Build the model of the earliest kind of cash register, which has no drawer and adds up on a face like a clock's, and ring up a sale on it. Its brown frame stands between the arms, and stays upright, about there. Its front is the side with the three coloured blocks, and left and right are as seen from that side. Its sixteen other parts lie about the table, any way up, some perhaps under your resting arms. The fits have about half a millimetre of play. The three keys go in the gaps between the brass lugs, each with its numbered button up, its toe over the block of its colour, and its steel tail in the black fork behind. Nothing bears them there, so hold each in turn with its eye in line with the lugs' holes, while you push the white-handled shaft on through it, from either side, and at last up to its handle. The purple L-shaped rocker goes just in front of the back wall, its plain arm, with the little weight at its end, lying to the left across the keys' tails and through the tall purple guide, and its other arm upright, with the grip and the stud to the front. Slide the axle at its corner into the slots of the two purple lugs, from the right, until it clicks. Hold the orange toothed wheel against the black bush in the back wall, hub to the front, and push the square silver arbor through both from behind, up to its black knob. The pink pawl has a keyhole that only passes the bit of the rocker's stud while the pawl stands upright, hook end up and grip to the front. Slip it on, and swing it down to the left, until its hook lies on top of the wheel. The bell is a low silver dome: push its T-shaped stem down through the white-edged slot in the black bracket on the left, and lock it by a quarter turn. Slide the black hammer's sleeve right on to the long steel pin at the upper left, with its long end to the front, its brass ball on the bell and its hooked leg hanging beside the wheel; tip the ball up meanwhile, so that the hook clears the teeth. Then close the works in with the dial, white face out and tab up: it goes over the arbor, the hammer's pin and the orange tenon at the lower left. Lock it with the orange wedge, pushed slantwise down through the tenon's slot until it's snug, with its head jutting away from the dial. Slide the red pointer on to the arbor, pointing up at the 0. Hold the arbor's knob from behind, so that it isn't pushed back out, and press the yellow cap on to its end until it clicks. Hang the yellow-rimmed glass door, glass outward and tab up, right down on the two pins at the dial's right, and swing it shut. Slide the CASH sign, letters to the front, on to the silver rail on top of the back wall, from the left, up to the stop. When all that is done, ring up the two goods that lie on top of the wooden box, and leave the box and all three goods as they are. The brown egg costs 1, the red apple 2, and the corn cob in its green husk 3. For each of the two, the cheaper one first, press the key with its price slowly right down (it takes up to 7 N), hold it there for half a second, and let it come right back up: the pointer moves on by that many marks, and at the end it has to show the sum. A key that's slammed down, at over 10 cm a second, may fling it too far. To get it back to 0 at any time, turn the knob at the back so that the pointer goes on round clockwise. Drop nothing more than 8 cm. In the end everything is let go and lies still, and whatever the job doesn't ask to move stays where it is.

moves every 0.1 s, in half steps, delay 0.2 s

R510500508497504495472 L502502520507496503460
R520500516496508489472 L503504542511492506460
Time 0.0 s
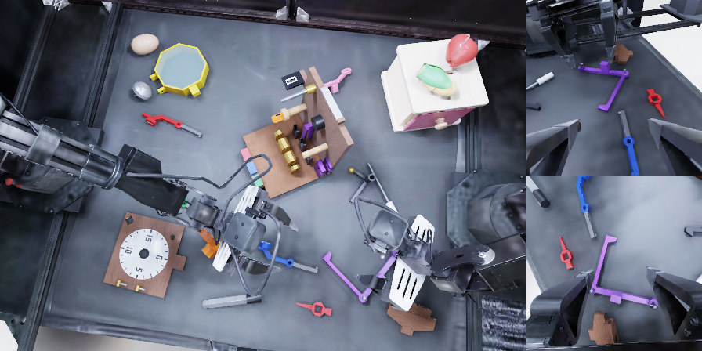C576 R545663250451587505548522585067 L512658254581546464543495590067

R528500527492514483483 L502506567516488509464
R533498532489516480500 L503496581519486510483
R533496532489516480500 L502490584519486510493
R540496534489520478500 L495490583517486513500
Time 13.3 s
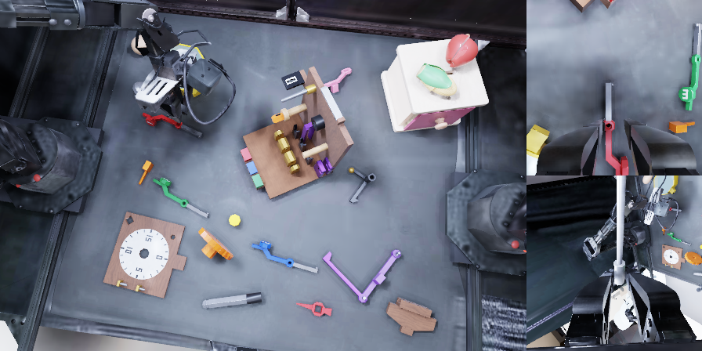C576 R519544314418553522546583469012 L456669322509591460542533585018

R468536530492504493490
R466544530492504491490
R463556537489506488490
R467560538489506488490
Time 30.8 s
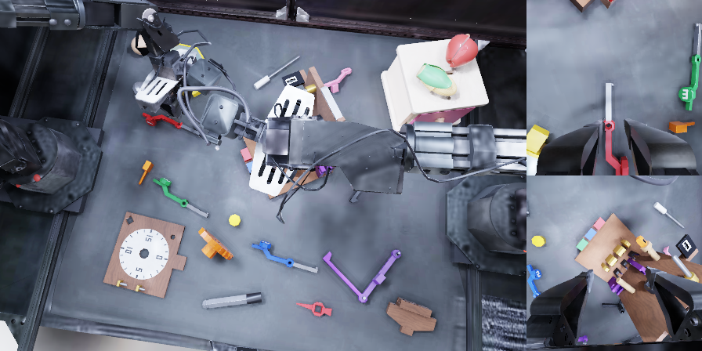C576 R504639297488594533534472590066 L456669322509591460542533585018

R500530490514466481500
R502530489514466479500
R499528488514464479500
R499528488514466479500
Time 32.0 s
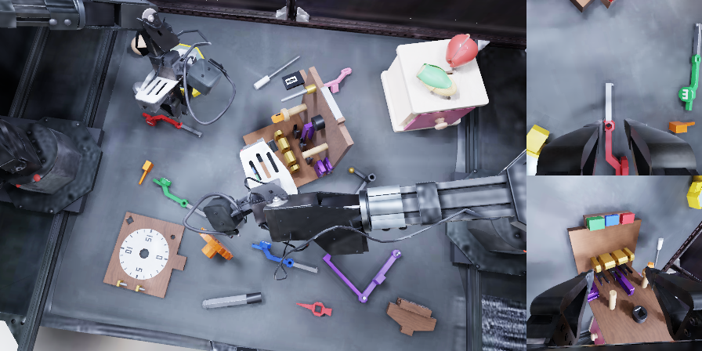C576 R504655291495586551455452576066 L456669322508592461541533585018

R501524487514466479500 L516502490522518534500
R499522488514466479500 L517502492524516534500
R501520487513466477500 L515500495524516534500
R501520487513468477500 L517500494524516534500
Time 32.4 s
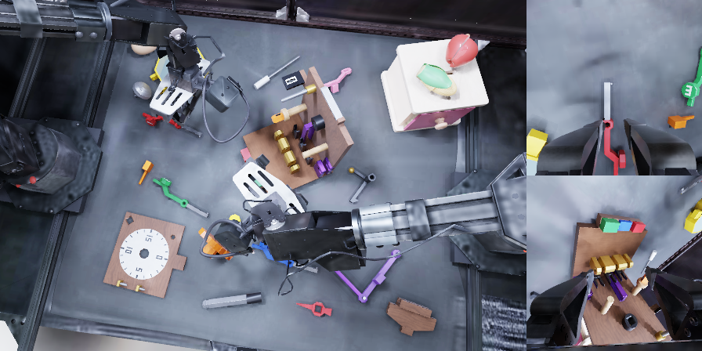C576 R504659289495582557433455559066 L457670321487595471540532586018

R501520487514470479500 L516500497521514532500
R500512492509480486500 L514498499517510521500
R503508493508482488500 L510496498514510517500
R503506495508484488500 L510496500514508517500
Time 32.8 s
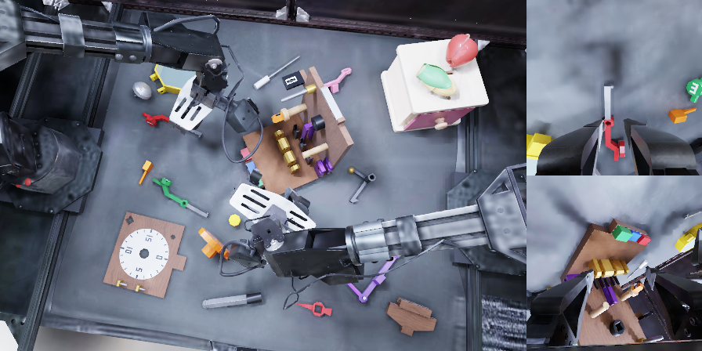C576 R504663287493578562417461540066 L459671319466593484540530587018

R503510493509484486500 L510496498514508519500
R503510493508486488500 L512496497512508516500
R503502497505492495500 L512496497514510517500
R506500501 L512496497517510523500
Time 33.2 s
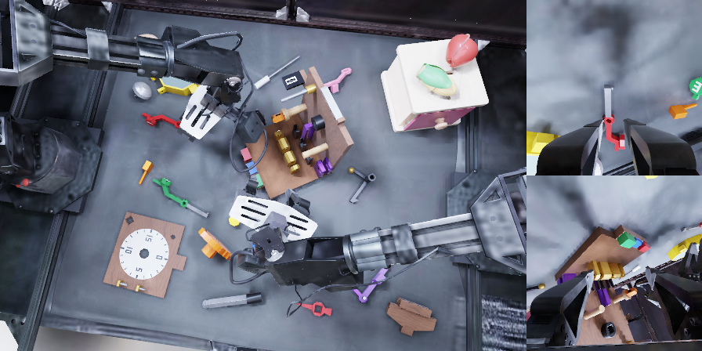C576 R503665286492576564410467528066 L460671319455589492540528587018

R505496503 L511496496517510521500
R502496502 L510492498510506510500
R502496500 L508494500505504503500
R502496502 L505494505
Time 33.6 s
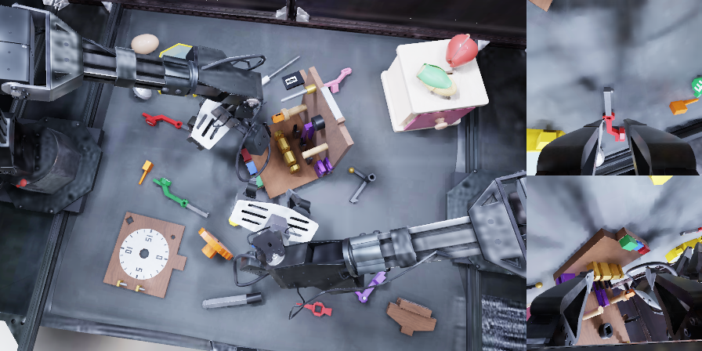C576 R504665285492575565409468525066 L461671318444583501541527587018

R502496502 L505494503
R502496500 L505494503
L505494503
L502494502
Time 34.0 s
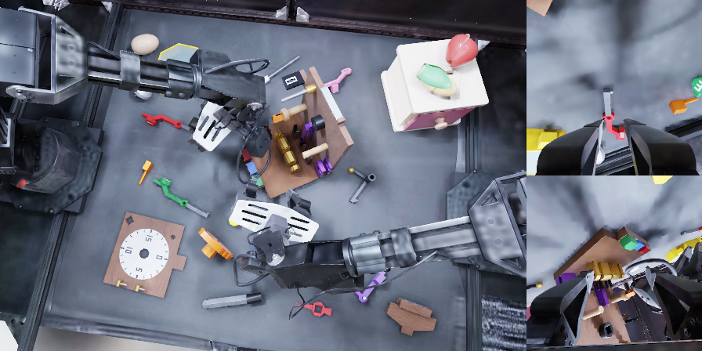C576 R504665285492575565409468525066 L461671318443582502542527587018

R500496500 L502496502
R500496500 L502496500
L502496500
R498496500
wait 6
L496508501
L490516500498500500500
L482528500496498501500
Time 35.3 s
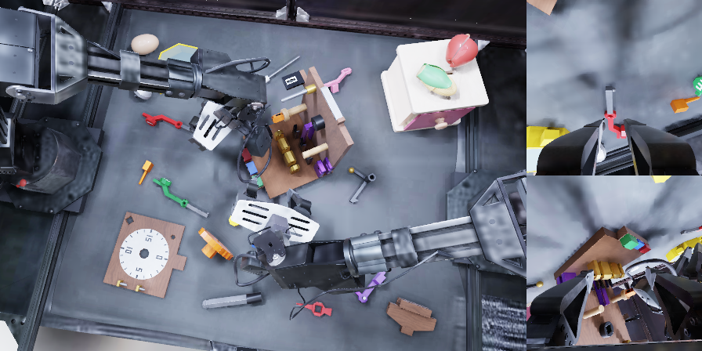C576 R504665285492575565409468525067 L461671319443582503542526587018

L476532501495498503500
L474532502495498505500
L474530504497498505500
L476528503
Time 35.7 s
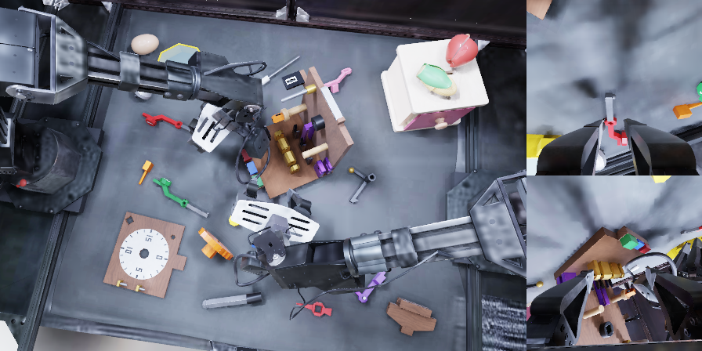C576 R504665285492575565409468525067 L460674318444583502542526587018

L476526503497498505500
L476526503497498507500
L477526505
L474526504497498507500
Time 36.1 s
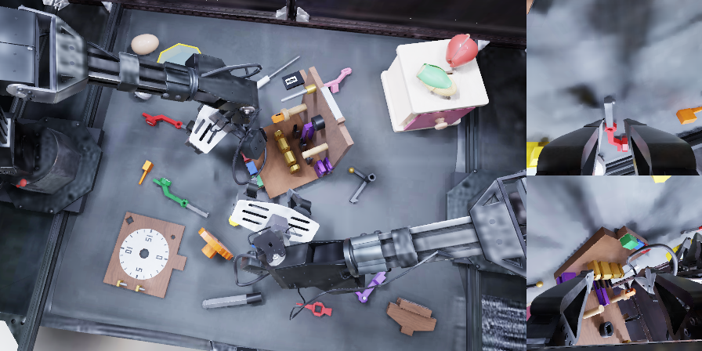C576 R504665285492575565409468525067 L459676318445583502542526587018

L478522503497498507500
L480518502499498506500
L484516501
L484516501497500507500
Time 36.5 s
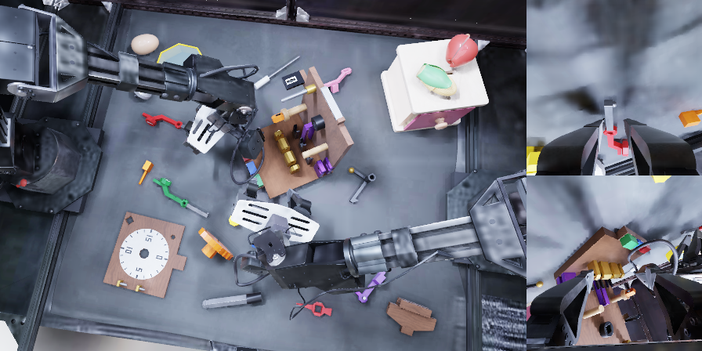C576 R504665285492575565409468525067 L457678319445583501542526587018

L484514499497500507500
L484514501497500507500
L488510503
L492506502
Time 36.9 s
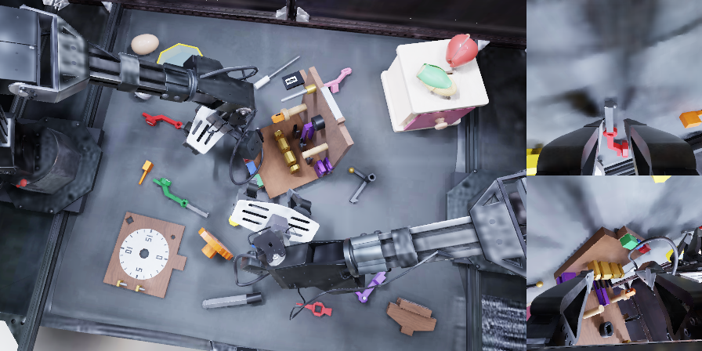C576 R504665285492575565409468525067 L456679319444583501541527587018

L496504501
hold
hold
L498502500500500500482
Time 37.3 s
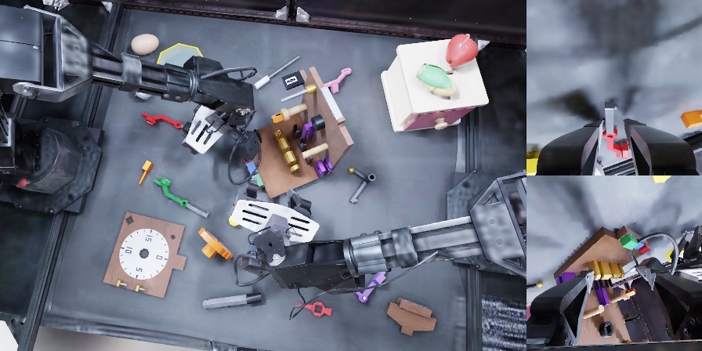C576 R504665285492575565409468525067 L456680319443582500541528587018

L498502500500500500482
L500500500500500500493
L500500500500500500493
L500500500500500500493
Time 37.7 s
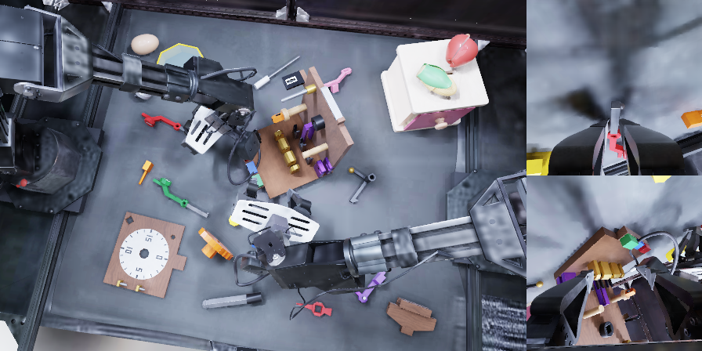C576 R504665285492575565409468525067 L455680319442582501541528587007

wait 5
R501484496496502501460 L500488500
R503468487492502502460 L502476502
R504436479489502504472 L503460495498496498493
R504412472485502507491 L506444490497492495493
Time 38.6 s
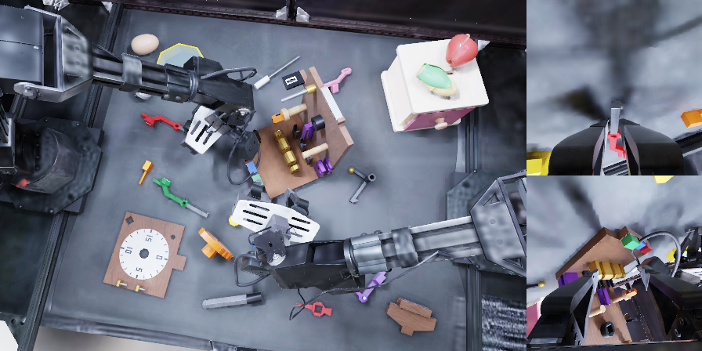C576 R505665285493576565409469527044 L455680319442581500541529587007

R500402469483500508500 L514444481489486488493
R500406469483500508500 L518452470483478485493
R497428476487500507500 L519464475484480485493
R492430483488496503500 L520468471483480485493
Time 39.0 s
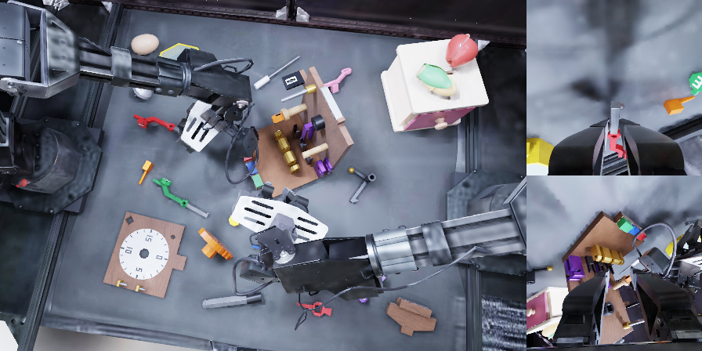C576 R506652282493581558410469531026 L454674316442581493536533587007

R487422486486492501500 L519468465481478486493
R488430490488494503500 L516470470483480487493
R489440496491496504500 L515468466481478486493
R490448502492496502500 L513468458478474484493
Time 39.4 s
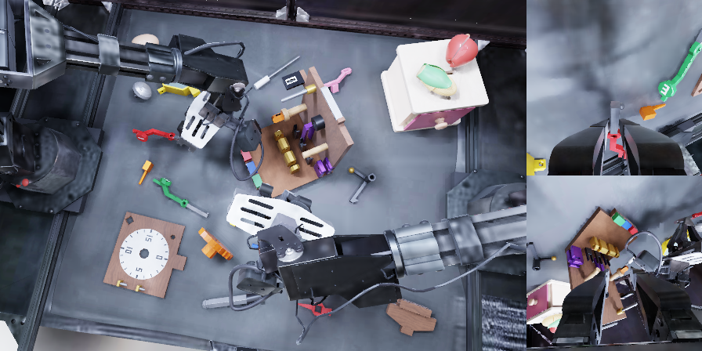C576 R505640278491585552409472530026 L456670310448582477527541587007

R491462504494498501500 L514466452474470485493
R493476506 L516464450472468486493
R495488503 L516464450472466484493
R495492503 L516464450472466484493
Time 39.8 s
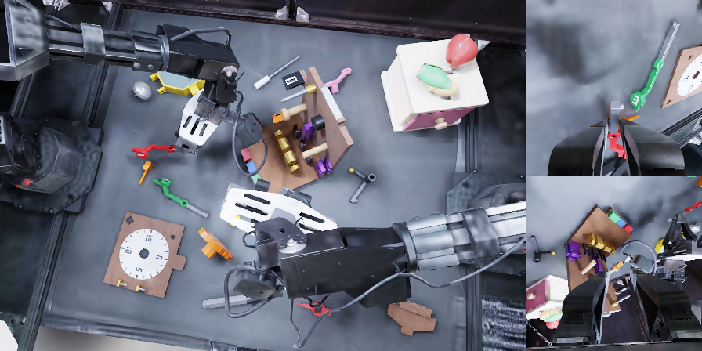C576 R504633278490587549408473530026 L457667303459581458516552584007

R495492505 L517464447472468484493
R495492503 L519466447472470484493
R496492501 L526466451472468484493
R498496500 L532464458474466483493
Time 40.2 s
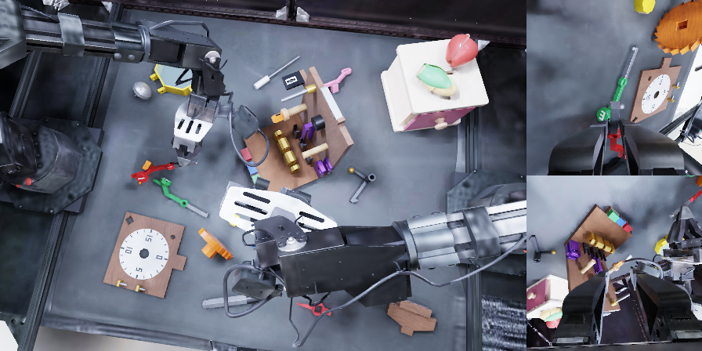C576 R504633278490587548409473530026 L459662294475574438504565576007

L542462468476466483493
L550462475478464482493
L556460484478464482493
L564458492478462482493
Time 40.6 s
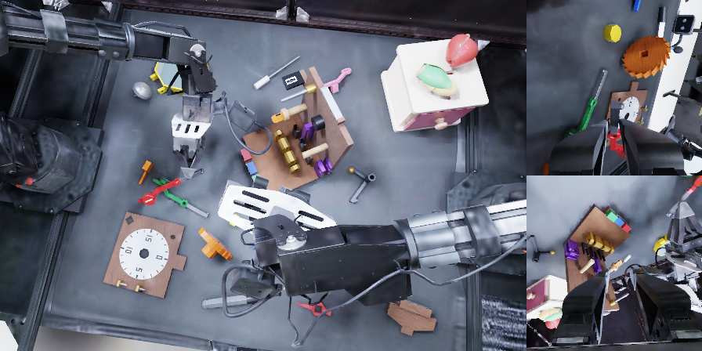C576 R503632278490587548409472530026 L465658287494565424495576565007

L570456503480462484493
L576454510480462484493
L581454517483462485493
L586454520483462485493
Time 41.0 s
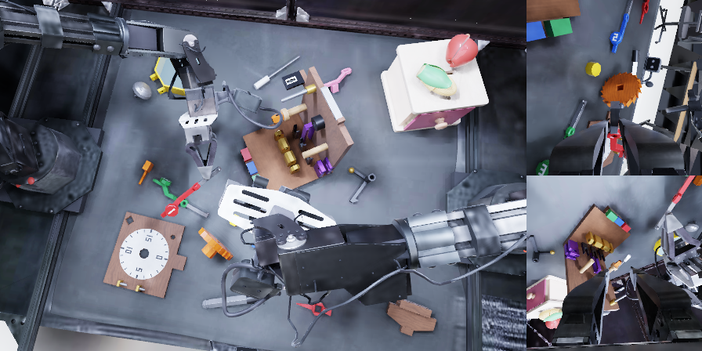C576 R503632278490587548409472530026 L475653286516555418487583554007

L565464517489472488493
L567466516489472488493
L573464517487472486493
L565468515489476488493
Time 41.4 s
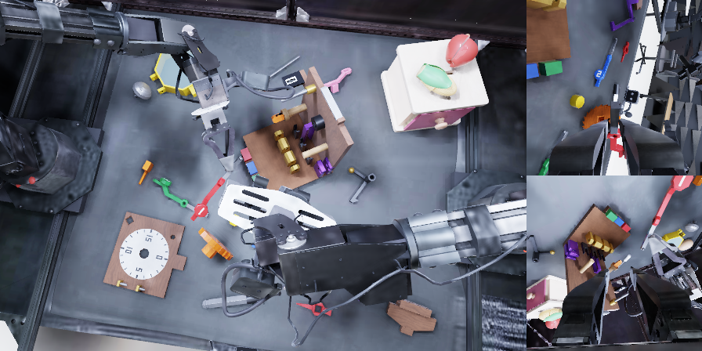C576 R503632278489587548409472530026 L486647288535547419482588543007

L558470514490478490493
L554472513492480490493
L552470511492482490493
L545472509494484491493
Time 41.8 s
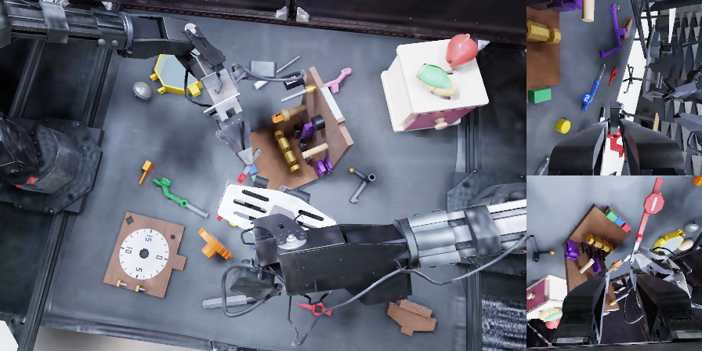C576 R503632278489587548409472530026 L495644291549540422480592535007

L538476504494488491493
L533478503494490493493
L529478500496492493493
L529478500498494492493
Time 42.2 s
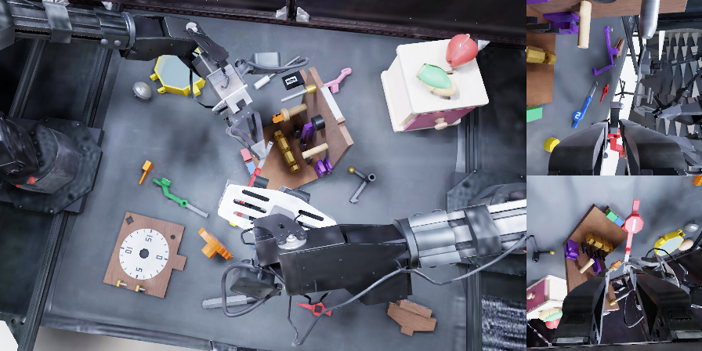C576 R503632278489587548409472530026 L501642293557536426479593529007

L526478498498494492493
L526478498496494493493
L524478499496496493493
L520480498499498494493
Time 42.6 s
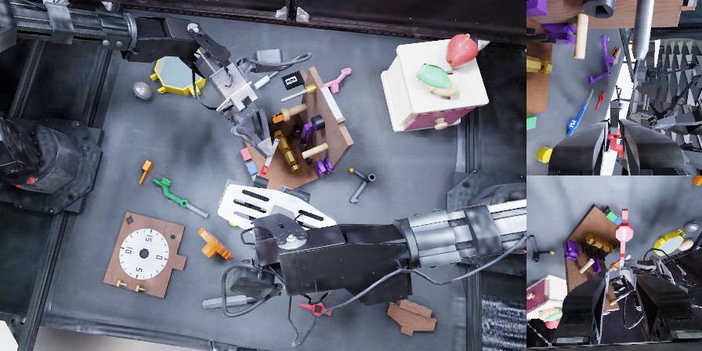C576 R503632278489587548409472530026 L504641294561534428479594527007

L516482497501500494493
L513484495
L511482496501500494493
L511484496
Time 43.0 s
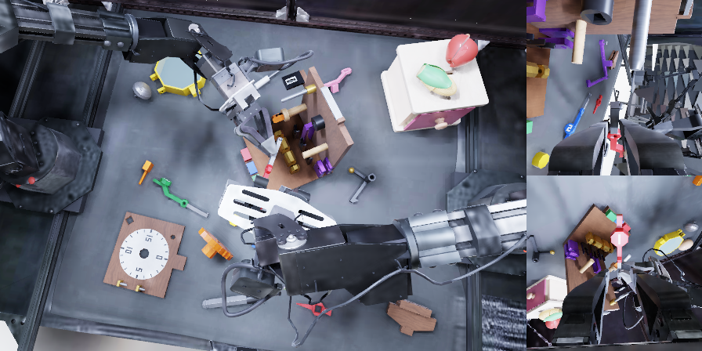C576 R503632278489587548409472530026 L505641294562533429479594525007

L511484496
L509484496501502494493
L505490497
L502494498
hold
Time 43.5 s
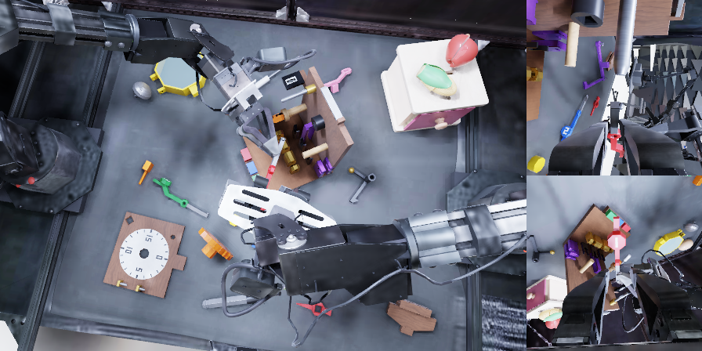C576 R503632278489587548409472530026 L506640293563532429481595525007

hold
R499510504
R497516505502498502500
R496530511503498503500
R499540515
